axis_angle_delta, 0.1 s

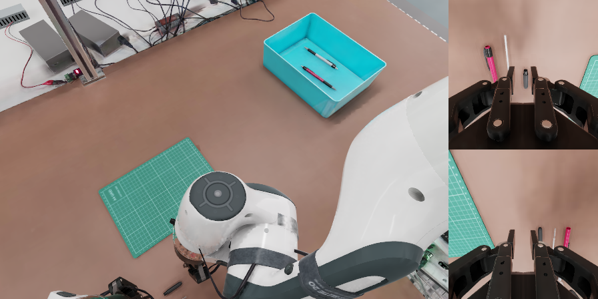R 274 18 79, 5 24 -97, -99 12 -2, 22. L 240 135 59, 1 -27 -96, 100 -2 1, 23. Camera 153 -4 764, 39 -26 -88, -55 -84 0

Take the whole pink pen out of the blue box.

right position: 0.6 -4.3 2.0; rotation: 0.02 0.20 -0.98 4.9; gripper: 2.3
left position: 0.1 0.9 1.2; rotation: 0.65 0.68 0.33 1.6
